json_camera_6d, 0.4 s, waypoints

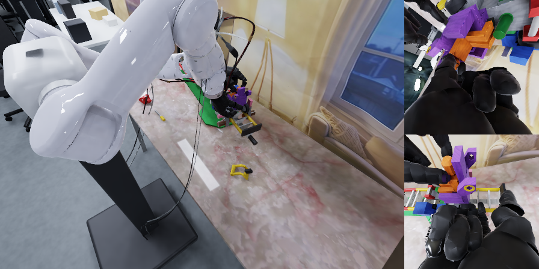R 150 -111 826, 93 33 19, 26 -17 -95, 40, tips -21 -126 182, -18 -177 185, -18 -134 104, -4 -136 98, 14 -135 95. L 163 -201 850, 36 83 -42, 92 -27 27, 14, tips 17 142 190, 13 168 180, 1 131 108, 14 131 99, 30 132 94. Camera 773, 0 -66 -75
{"right": {"position": [0.150, -0.111, 0.826], "rotation": [0.280, -0.929, 0.243, 0.256, -0.171, -0.951], "gripper": 0.040, "thumb": [-0.021, -0.126, 0.182], "index": [-0.018, -0.177, 0.185], "middle": [-0.018, -0.134, 0.104], "ring": [-0.004, -0.136, 0.098], "little": [0.014, -0.135, 0.095]}, "left": {"position": [0.163, -0.201, 0.850], "rotation": [-0.114, 0.484, 0.868, 0.925, -0.267, 0.271], "gripper": 0.014, "thumb": [0.017, 0.142, 0.190], "index": [0.013, 0.168, 0.180], "middle": [0.001, 0.131, 0.108], "ring": [0.014, 0.131, 0.099], "little": [0.030, 0.132, 0.094]}}

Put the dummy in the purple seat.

{"right": {"position": [0.151, -0.112, 0.826], "rotation": [0.279, -0.929, 0.242, 0.257, -0.171, -0.951], "gripper": 0.043, "thumb": [-0.020, -0.127, 0.181], "index": [-0.017, -0.176, 0.185], "middle": [-0.018, -0.134, 0.104], "ring": [-0.004, -0.136, 0.098], "little": [0.014, -0.135, 0.095]}, "left": {"position": [0.163, -0.198, 0.852], "rotation": [-0.115, 0.484, 0.867, 0.925, -0.267, 0.271], "gripper": 0.006, "thumb": [0.017, 0.142, 0.190], "index": [0.013, 0.168, 0.180], "middle": [0.001, 0.131, 0.108], "ring": [0.014, 0.131, 0.099], "little": [0.030, 0.132, 0.094]}}
